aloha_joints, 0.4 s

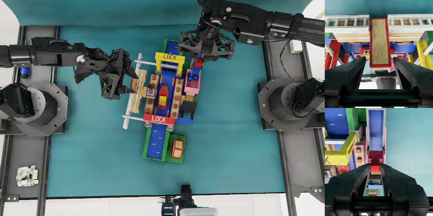R joints -20 3 7 1 80 82, 116 -118 202, -1 1 -100, -19 -98 0, 14. L joints 16 -11 37 -23 38 -138, 56 102 154, -10 -50 -86, 98 -19 0, 43. Camera -164 7 800, 21 0 -98, -2 -100 0
[0.282, -0.195, 0.653, -0.394, 0.663, -2.412, 0.67, -0.350, 0.046, 0.123, 0.012, 1.399, 1.427, 0.22]

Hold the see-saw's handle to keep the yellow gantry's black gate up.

[0.282, -0.195, 0.653, -0.394, 0.663, -2.412, 0.70, -0.351, 0.041, 0.091, 0.012, 1.437, 1.428, 0.38]
